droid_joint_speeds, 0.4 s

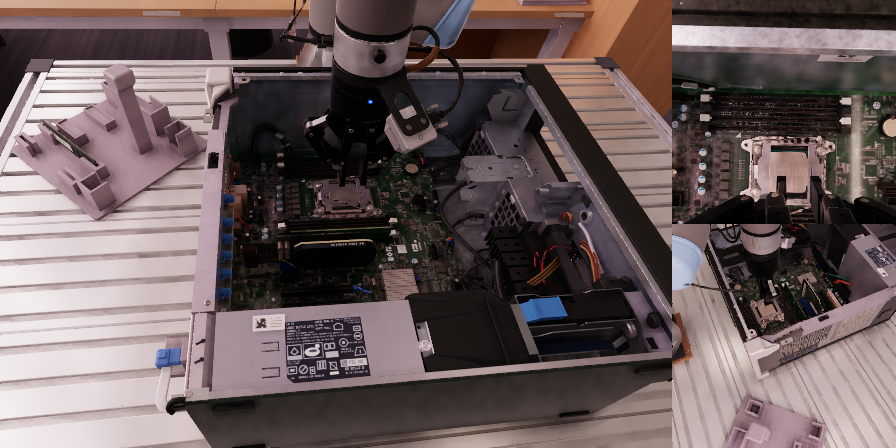R joints 62 -104 143 -127 -90 -28, 323 -24 52, 0 0 -100, 1 100 0, 24. Camera 738 -127 483, -60 13 -79, 12 99 7

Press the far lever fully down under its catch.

[0.04, 0.13, -0.12, -0.01, 0.00, 0.04, 0.73]
